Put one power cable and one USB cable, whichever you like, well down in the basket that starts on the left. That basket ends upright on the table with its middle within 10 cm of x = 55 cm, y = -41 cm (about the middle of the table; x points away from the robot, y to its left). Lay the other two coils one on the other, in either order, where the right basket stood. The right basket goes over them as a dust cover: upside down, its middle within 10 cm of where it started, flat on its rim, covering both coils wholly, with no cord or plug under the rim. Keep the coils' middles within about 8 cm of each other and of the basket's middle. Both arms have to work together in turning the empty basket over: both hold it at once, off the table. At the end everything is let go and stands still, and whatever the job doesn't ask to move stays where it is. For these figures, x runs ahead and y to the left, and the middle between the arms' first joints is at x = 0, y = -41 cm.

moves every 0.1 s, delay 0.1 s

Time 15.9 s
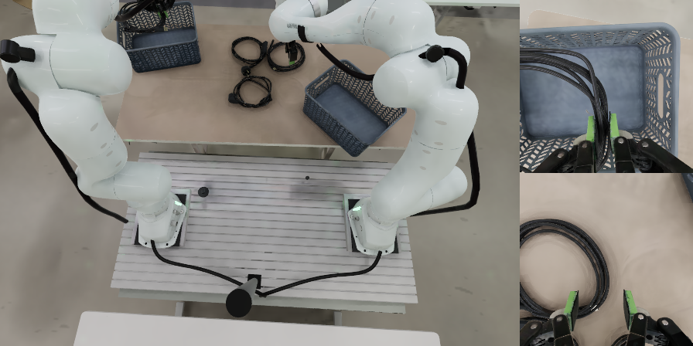C569 R530717452512599503519501402051e588622356 L407691482494597525597500525017e408609348

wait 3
R500508499 L500509503500496500490
R500515499500501500500 L499519506500492500490
R500524500 L500529507500494501490
R500526501 L500531504
R501523501 L500531500
R500518500 L499531500
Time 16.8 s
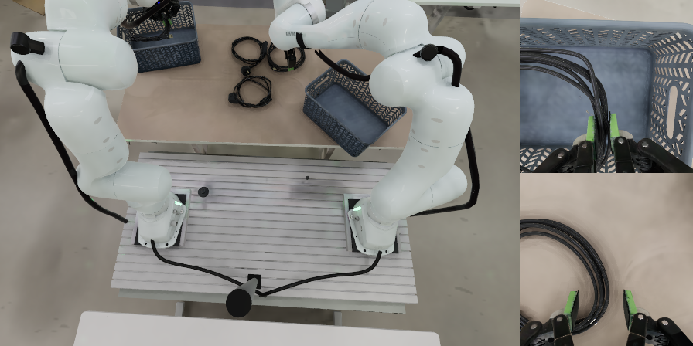C569 R530727452512599502518500402051e587624358 L408704484491597524595500532017e408611352

R500512500 L499532501
R500511500 L500532501
R500506501501501500460 L500532500
R500503501501501500460 L500531500
R500499501500500500460 L499527500
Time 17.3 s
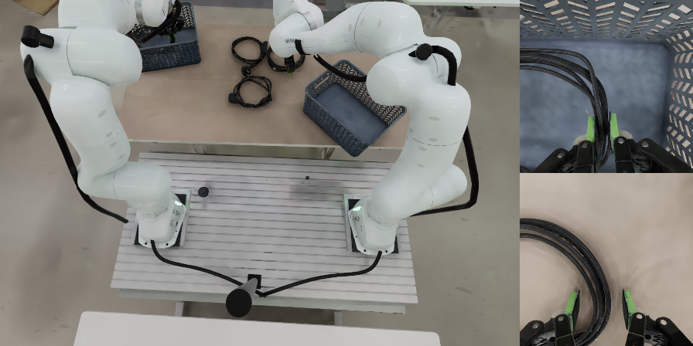C569 R530733452512599503517500402044e587625359 L407721483491597524595500532017e409614357

R501500500500500499462 L499523500
R501500500500500499472 L500516500
R500500500500500500478 L500512500
R500489500500500500479 L500506500501500500530
R500479500500500500479 L499502500501500500530
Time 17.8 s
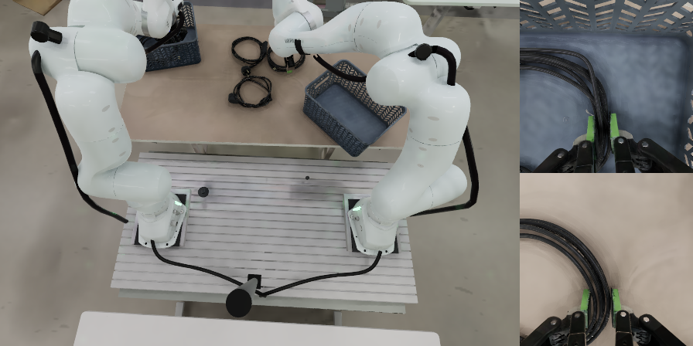C569 R530732452512599503517500402022e586625359 L407730483491597524595500532017e409617361

R501468499 L500500500501500500529
R500467498 L500500499500500500520
R500473499 L500487499500500500511
R500478499 L500474499
R500489499 L500464499
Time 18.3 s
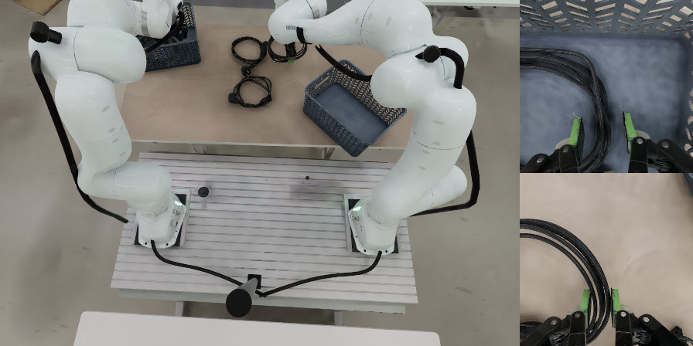C569 R530718452512599503517501402022e587622356 L407728484491596525595500532046e409616360

R500496499 L500464498
L500467499
L501468499
L501471499
L501477499
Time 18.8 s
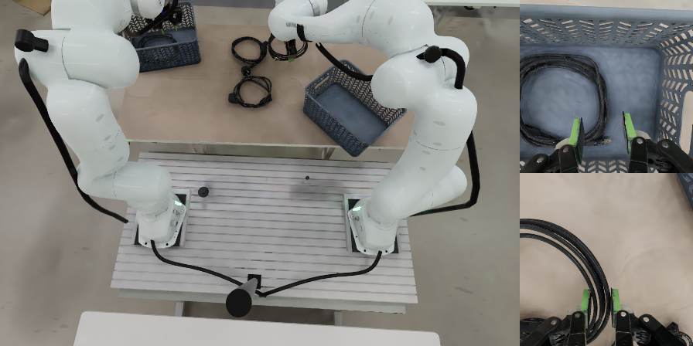C569 R530717452512599502517500402022e587622355 L407709484491596525595500533046e409612354

L500482499
L501491499
L501492500
L501492500
L500490499
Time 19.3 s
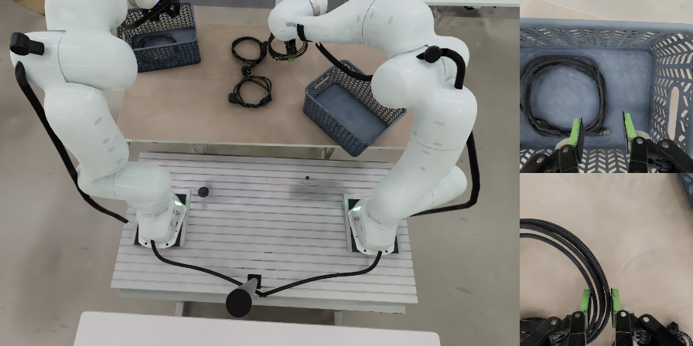C569 R530716452512599503517500402022e587622355 L407702484491596525595500533046e408611351

L501492498
L501493499
L501493500
L500493500
L500495499
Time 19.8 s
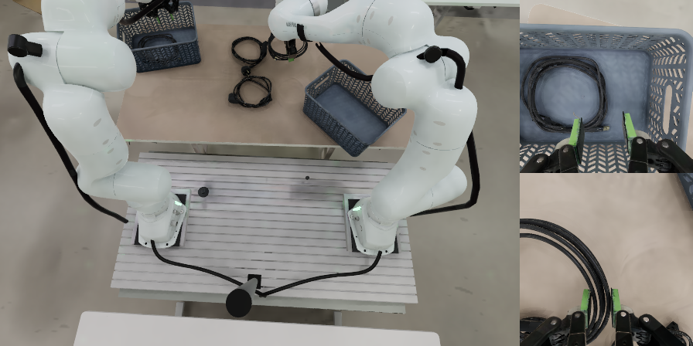C569 R530716452512599503517500402022e587622355 L407697484491596525595500533046e408610350

L501498499
hold
hold
hold
hold
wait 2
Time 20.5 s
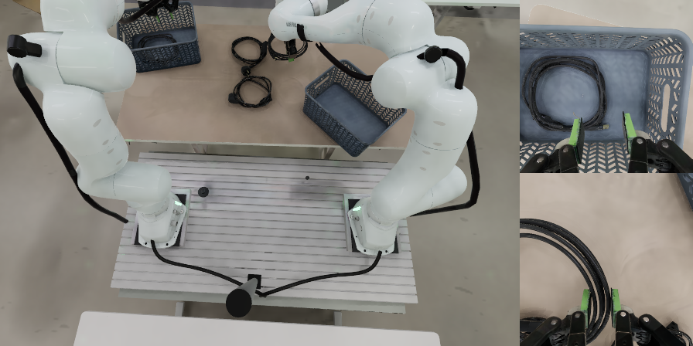C569 R530716452512599503517500402021e588621355 L407696484491597525595500532046e409610350

R510498501500501500490 L510498499500499500500
R521497502500503500490 L521496498500498500500
R531496503500504500490 L532495496500497500500
R532496503501504501490 L533495496501497501500
R532496503501505500490 L532496496501497501500
R533496503500505500490 L533497496500496501500
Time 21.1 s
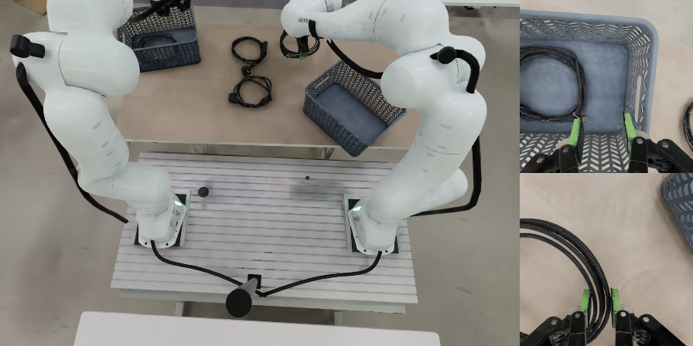C569 R543714453512599502511501401021e592618352 L421695482491596525593499536046e411610349

R532496503500505500490 L532499496500496501500
R532497502500505500490 L533499497500496501500
R533496501500505500490 L533502497500496500500
R532496500500505500490 L533503497500496501500
R533497501500505500490 L531507497500495501500
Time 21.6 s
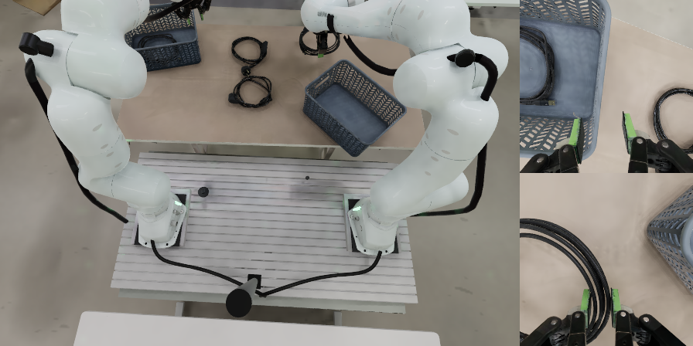C569 R560712454513599500501500400021e597614348 L439695479489596524591499542046e415610349

R532497500501505501490 L532510496500494501500
R532497499501506501490 L530513497500495500500
R533497498500506500490 L528515497501495501500
R533499496500506500490 L527518496501495501500
R532501496500507500490 L527520496501495500500
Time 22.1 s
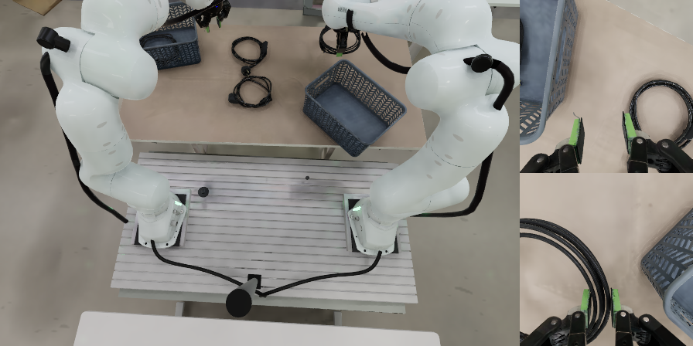C569 R578711453512599499490500401021e602611344 L455701476487596523586500550046e420613352

R532503494500507500490 L525521497500495500500
R531505493500506500490 L522521498500496500500
R529510491501505500490 L521518498500496501500
R529512489501505500490 L518517497501497500500
R526515487501505500490 L513513498501497500500
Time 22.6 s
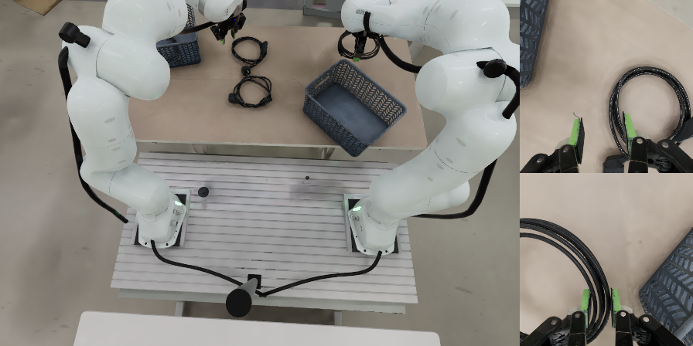C569 R595714449512599498478500402021e606609340 L467712473485597521582500557046e425616356

R524517487500505500490 L511512499
R522520487500504500490 L507509500500498501500
R521522488501504500490 L507507501
R513522494 L503503501
R505523498
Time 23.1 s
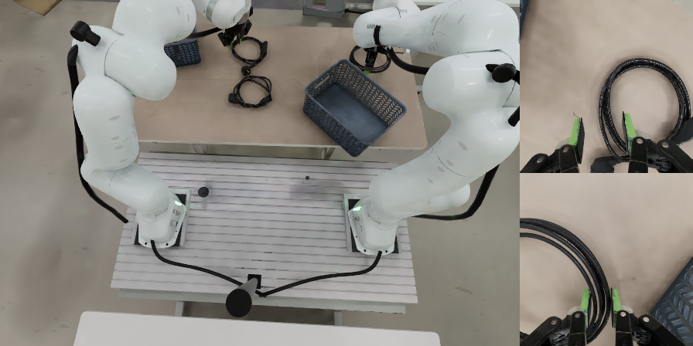C569 R607724441512599497471500404021e608608337 L472717472484597521581500559046e428618358

R499518502
R500515503
R501507502500500500525
R501502502500500500525
R500500502500500500525
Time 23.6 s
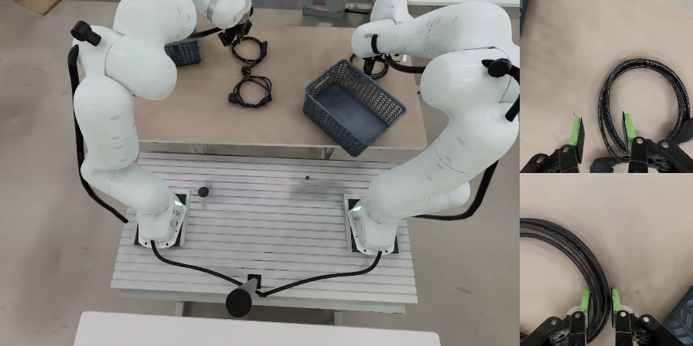C569 R607731441512599497471500404025e608609340 L472717472484596521580500559046e428618358

R500500502500500500517
R500489501500500500508
R500478501
R500466499
R499464499
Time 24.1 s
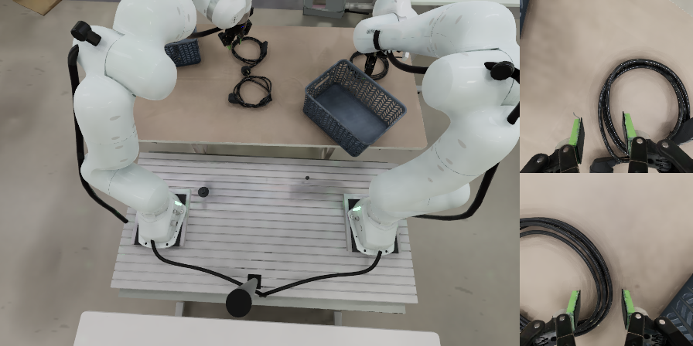C569 R607725442512599497470501404046e608608337 L472717472484596521580500559046e428618358

R499469500
R500472500
R500476500
R500478499
R500483500
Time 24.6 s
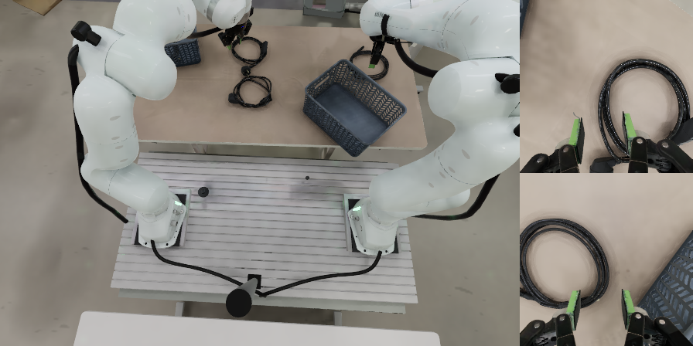C569 R607709442512599497471501404046e608605331 L472717472484596521580500559046e428618358

R500491500
R500493500
R500492500
R500490500
R500491499
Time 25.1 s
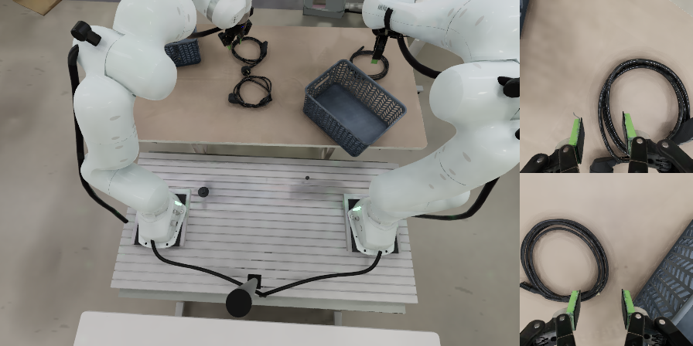C569 R607704442512599497471501404046e609605330 L472717472484596521580500559046e428618358

R500493500
R500493500
R500492500
R500495500
R500498500
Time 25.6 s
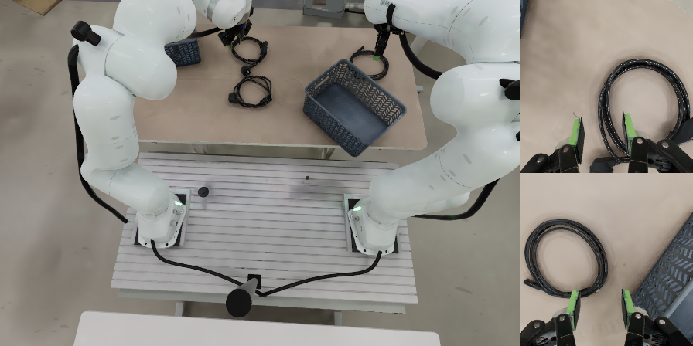C569 R607700442512599497471501404046e608605329 L472717472484596521580500559046e428618358

hold
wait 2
R489498498500498499500 L500507499
R479496497500495499500 L501515499
R470494495500493499500 L501524500
R471493494500492499500 L501527501
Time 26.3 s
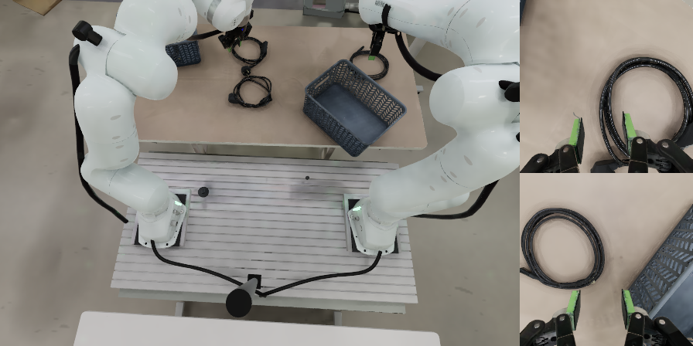C569 R601699441512599498476501403046e608604328 L472721471484597521580501560046e428619359

R470494494500491498500 L500523501
R469495495500491498500 L500518501
R469496495500491498500 L501513501
R470496495500490499500 L501512501
R469497494500490498500 L500507501501499500460
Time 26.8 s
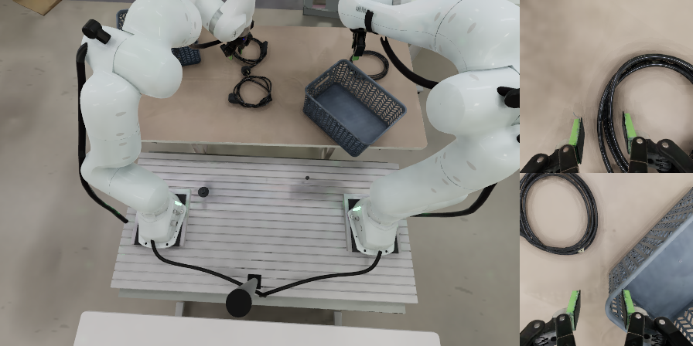C569 R584697438514599500493501400046e605604326 L472731471484597521580501559046e430622361

R469498494500490498500 L500503501501499500460
R469499494500489498500 L500500501501500500460
R470501495500489498500 L500500500500500500467
R470502495500488498500 L499500500500500500477
R469502495500487498500 L499500500500500500480
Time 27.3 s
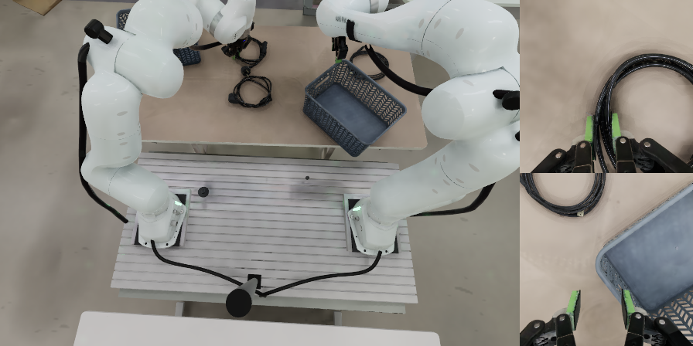C569 R567696435517599503514501401046e602604326 L472732472484596521580500560020e430622362

R469503495501488498500 L500488500500500500481
R469505494501488498500 L500477500500500500481
R473506495501489499500 L498465500
R479506496501491499500 L496464500499501500490
R482505497501492499500 L494465501499502499490
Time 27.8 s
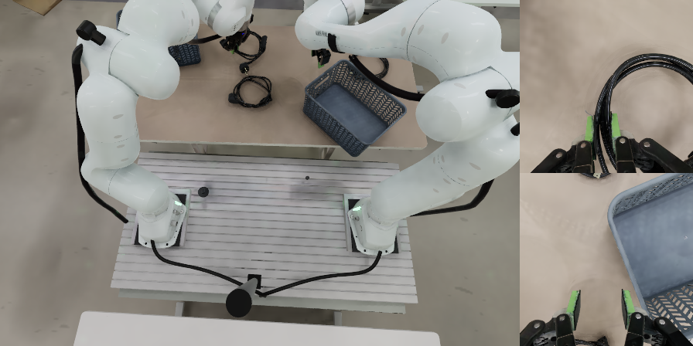C569 R551698431518598507536500407046e599605327 L471722472484596522580500560019e429619359

R488504498501496499500 L496479501
R488504498501496499500 L491481501500503500490
R486505498501494499500 L486479502500505500490
R479507495501492499500 L479469504500505500490
R487505497501495499500 L485478501
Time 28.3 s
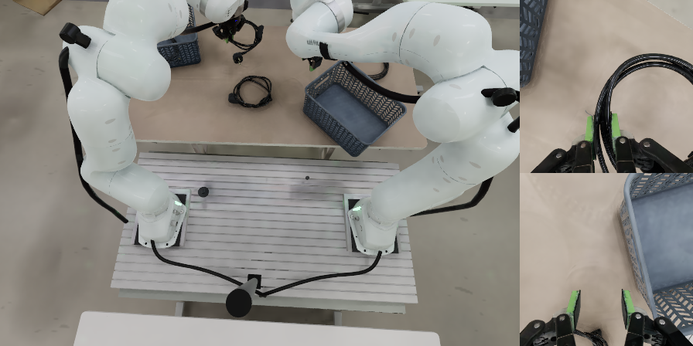C569 R543701429518598510546500411046e597605328 L466709473485596522583500555019e425615355

R487506497501495499500 L487484501499503499490
R481508495501492499500 L484482503500506499490
R479509494501493499500 L480478504500505499490
R479510494501492500500 L479480502500506500490
R477511494501490500500 L480485503499508500490
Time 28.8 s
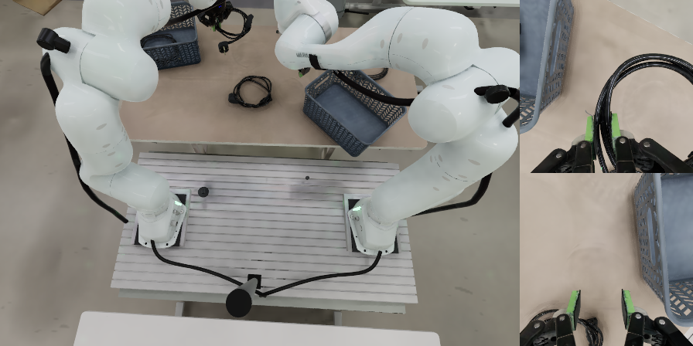C569 R534705426518597513557500418046e594606330 L456698475487596523588500548019e420611350

R470515490501489499500 L471484506500510499490
R471515491501490498500 L467485506500511499490
R474514493501490499500 L469491505500512499490
R475514493501490500500 L470494505500512499490
R478512493502492500500 L468496506500512499490
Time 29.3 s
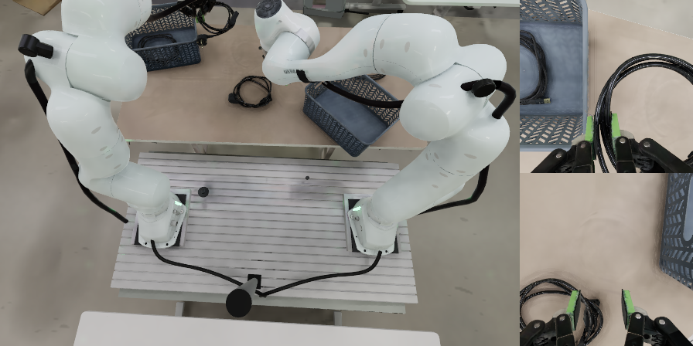C569 R520712421517597517572500431046e590608333 L440692478492597525595500530019e415609347

R481511494502493500500 L468496506500512500490
R484509495501495499500 L469498506500512500490
R487509496501495500500 L469498506501512499490
R490506498501497500500 L468498506501511499490
R493504499501498500500 L467498506500510499490
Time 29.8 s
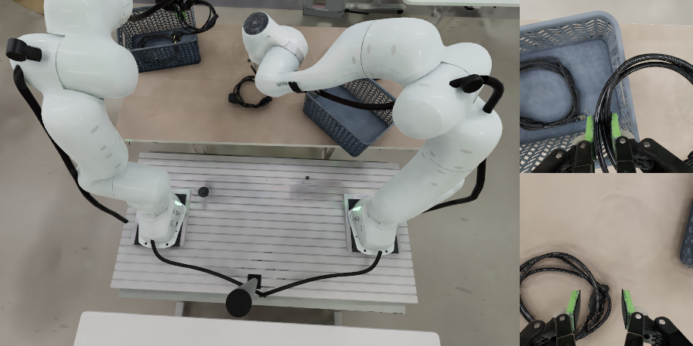C569 R512717418515597521579501439046e587610335 L423691481497596526600501509019e411608347

R496501500 L469499506500510499490
R498500501 L468500507500510499490
L468500507500510500490
L468500508500509500490
L470500507500508499490
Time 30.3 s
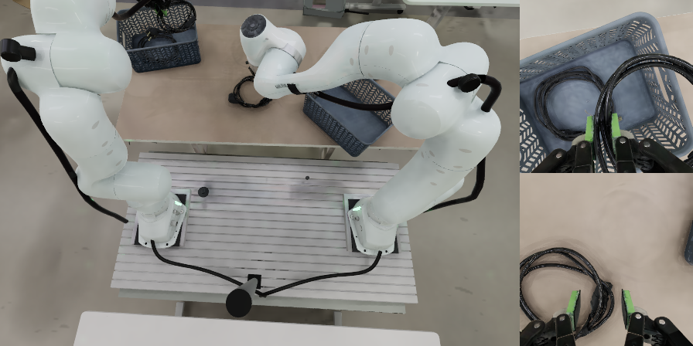C569 R510718418515597521580501440046e587610335 L405691484502596526600501491019e407609348

L472500506500508499490
L483499504500505499490
L488499504500504499490
L489499504500504500490
L485500504500504500490
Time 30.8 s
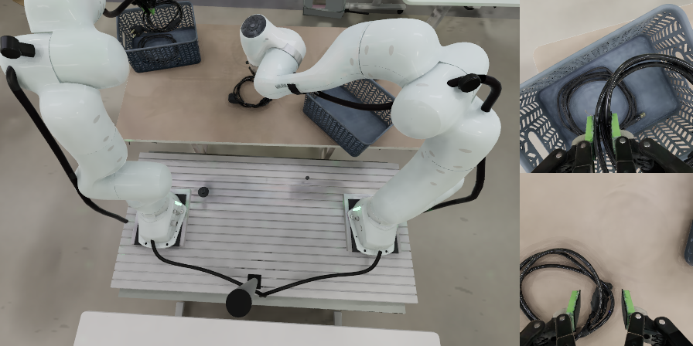C569 R510718418515596522580501440046e587610335 L393691486505596526598500481019e404610351

L492500503
L496499502500502499490
L495499502
L492499502499502499490
L493500503
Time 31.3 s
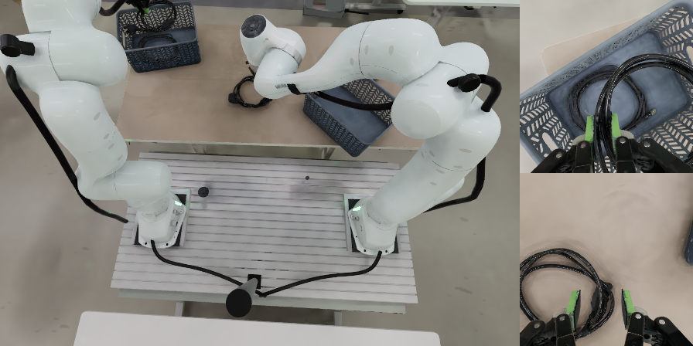C569 R510718418515596522580501440046e587610335 L388691487506596526597500477019e403611352

L497499503
L497499502501502500490
L495499502
L495499502
L498499501
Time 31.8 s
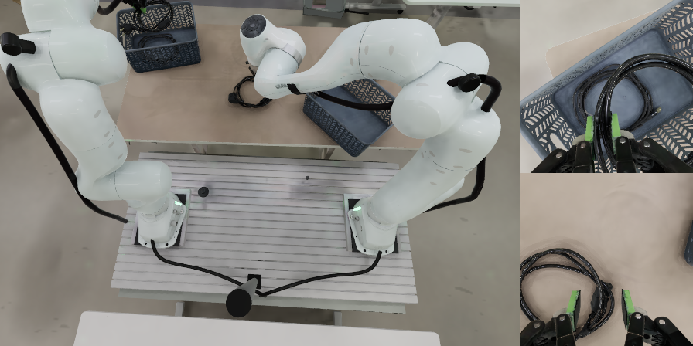C569 R510718418515596522580501440046e587610335 L386692488506596526597500475019e402612354

L502499502
L501499502
hold
hold
hold
hold
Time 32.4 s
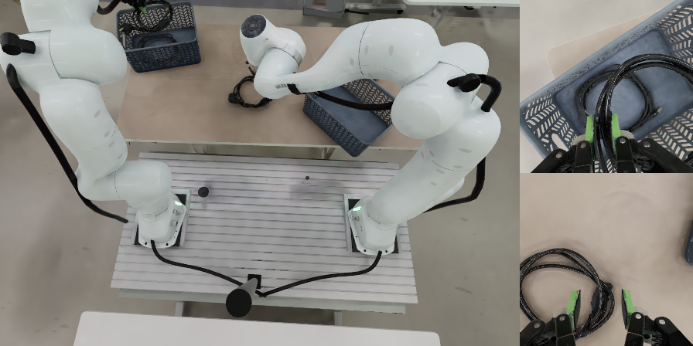C569 R510718418515596522580501440046e587610335 L385691488507596526597500474019e402612354

hold
R500508499 L500510499499501500490
R501515499 L500520498
R501524499 L499530499
R501525500500501501500 L499532501
R500522500 L500532500
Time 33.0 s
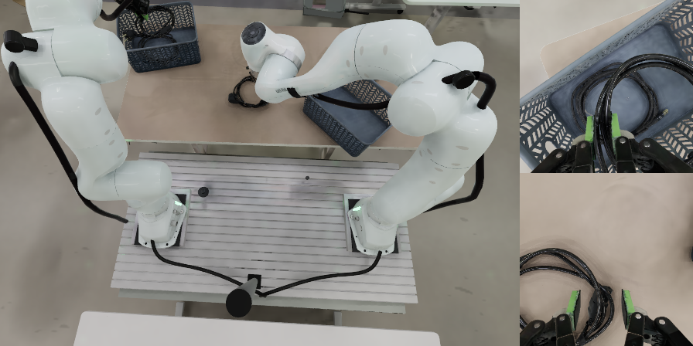C569 R511725417515597521580500440046e586612337 L385700488507597524596500473019e401613356

R499518501 L500532500
R499513500 L500531500
R500512500 L500532500
R500506500501500500460 L500528501
R500502500500500500460 L501523501
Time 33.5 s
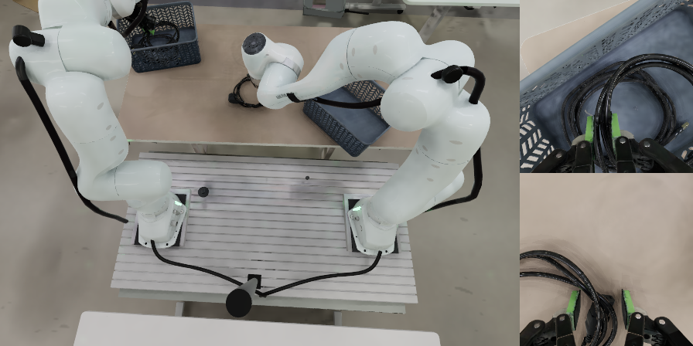C569 R511733417515597521579501439045e584614340 L385718488507597524596500474019e401616360

R500500500500500500460 L500515500
R501500500500500500466 L500512499
R500500500500500500472 L500506500501500500527
R500500500500500500472 L501503500501500500527
R500489500500500500472 L501500500501500500527
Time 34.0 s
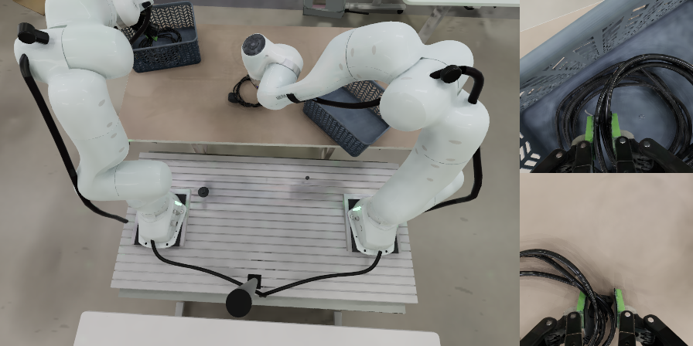C569 R511733417515597521579500439029e584614340 L385724488507597525596500474023e401618363

R500478500 L500500499500500500518
R501467500 L500490499500500500509
R500467498 L500480499
R500475498 L500468498
R500482499 L499466498
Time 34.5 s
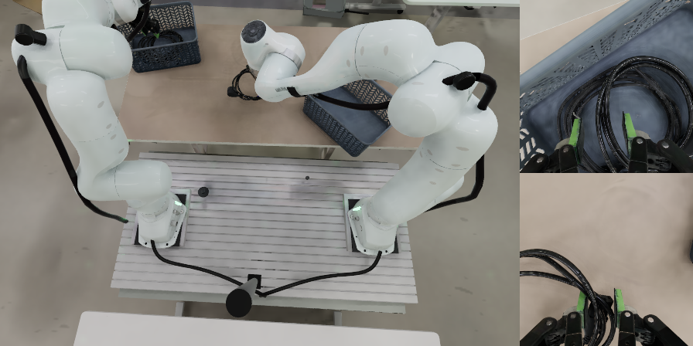C569 R511721418515596521579501439029e586611336 L385718488508596526596500473046e401617361

R500488499 L499473499
R500493499 L499478499
R500497499 L499482499
L499481499
L499484499
